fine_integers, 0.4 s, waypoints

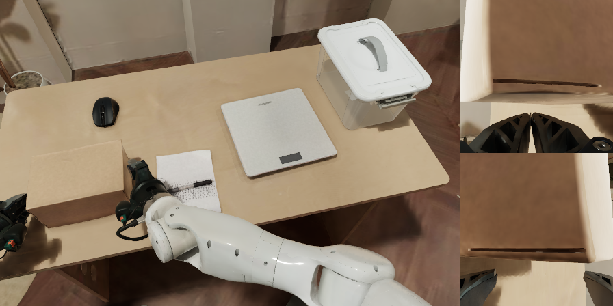R 519 194 68, 78 45 -44, 48 4 88, 72. L 494 441 69, 85 -29 -44, -47 -6 -88, 0. Camera 89 15 791, 55 -7 -84, -13 -99 0
51894,19426,6843,13799,19040,13334,7207,49418,44136,6903,-15232,17136,-12460,0

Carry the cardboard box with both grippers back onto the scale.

51377,20707,6793,13926,18880,13260,7222,49684,42485,6799,-15062,17220,-12696,0
